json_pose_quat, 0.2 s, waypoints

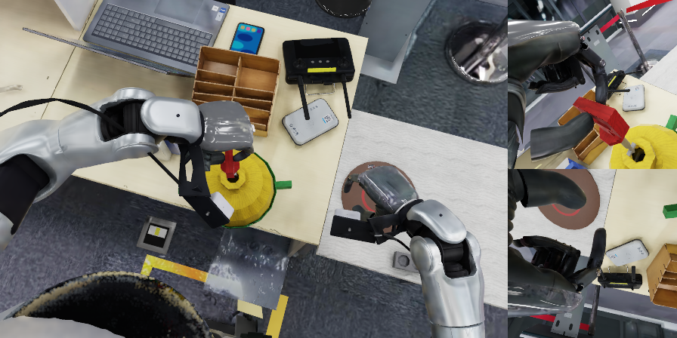R 380 -233 193, -10 27 -96, 76 64 10, 30, tips 67 128 80, 21 158 113, 8 114 53, -11 115 52, -33 111 53. L 366 17 308, 0 -1 -100, -33 94 -1, 13, tips 43 -117 86, 16 -132 112, -6 -101 57, -21 -103 55, -45 -99 55. Camera 157 -85 1002, 28 7 -96, 26 -97 0
{"right": {"position": [0.380, -0.233, 0.193], "rotation": [0.101, -0.413, -0.899, -0.105], "gripper": 0.030, "thumb": [0.067, 0.128, 0.080], "index": [0.021, 0.158, 0.113], "middle": [0.008, 0.114, 0.053], "ring": [-0.011, 0.115, 0.052], "little": [-0.033, 0.111, 0.053]}, "left": {"position": [0.366, 0.017, 0.308], "rotation": [0.002, 0.168, -0.986, 0.006], "gripper": 0.013, "thumb": [0.043, -0.117, 0.086], "index": [0.016, -0.132, 0.112], "middle": [-0.006, -0.101, 0.057], "ring": [-0.021, -0.103, 0.055], "little": [-0.045, -0.099, 0.055]}}

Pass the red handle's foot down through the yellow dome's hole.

{"right": {"position": [0.367, -0.194, 0.233], "rotation": [0.118, -0.373, -0.910, -0.136], "gripper": 0.035}, "left": {"gripper": 0.000, "thumb": [0.043, -0.116, 0.087]}}
